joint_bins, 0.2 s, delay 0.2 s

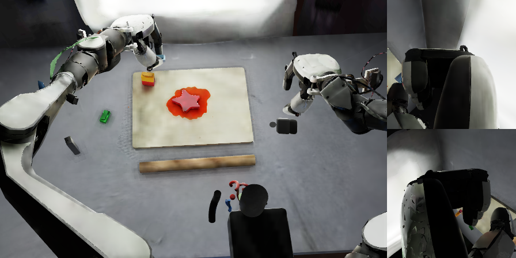R joints -39 -52 48 71 36 -104, 434 -172 90, 9 74 -67, -99 14 1, 44, tips 43 107 70, 44 38 76, 27 74 5, 42 71 -8, 54 69 -23. L joints 28 -75 98 72 -8 -42, 567 135 92, -15 -45 -88, 99 -7 -13, 12, tips 4 -85 78, 2 -44 79, 20 -69 19, 39 -66 14, 58 -65 9. Camera -102 93 1013, 45 -3 -89, -7 -100 0

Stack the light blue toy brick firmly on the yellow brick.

128 128 128 128 128 128 132 128 128 128 128 128 128 128 128 128 128 128 128 128 128 128 133 126 142 126 98 140 0 128 128 128 128 128 128 128 128 128 128 128 128 128 128 128
